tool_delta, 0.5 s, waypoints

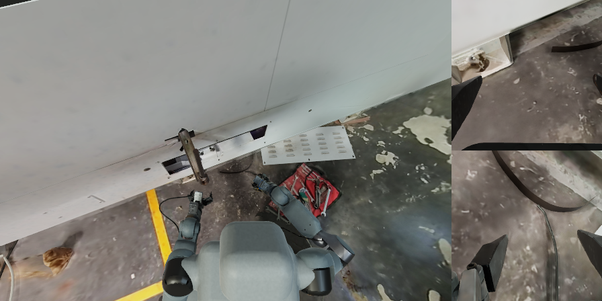R 171 1406 497, -33 75 57, 54 -35 77, 70. L -155 1337 402, 11 59 80, 99 -1 -13, 101. Camera 1563, -1 89 45, 100 1 0

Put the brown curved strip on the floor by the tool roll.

R520499564515491460485
